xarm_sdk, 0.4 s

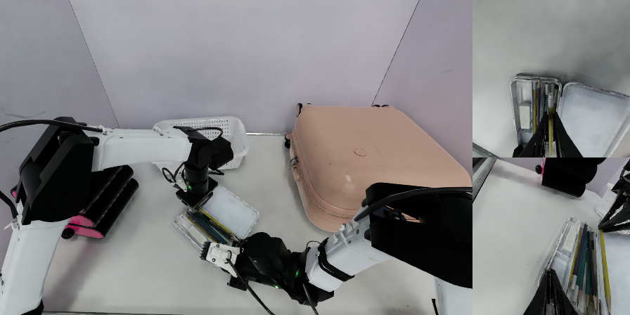R 171 52 26, 37 80 -47, 92 -24 31, 0. L 313 118 55, 7 8 -99, 81 -59 1, 5. Camera -88 6 601, 75 0 -66, 2 -100 2
right.set_servo_cartesian([170.7, 51.9, 25.9, 147.0, -55.5, 103.6])
right.set_gripper_position(0)
left.set_servo_cartesian([312.5, 118.0, 55.4, 179.7, -6.1, 54.0])
left.set_gripper_position(48)

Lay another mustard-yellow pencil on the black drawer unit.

right.set_servo_cartesian([170.9, 52.0, 25.9, 147.1, -55.6, 103.5])
left.set_servo_cartesian([286.7, 117.3, 115.3, 179.5, -5.6, 54.0])
left.set_gripper_position(0)
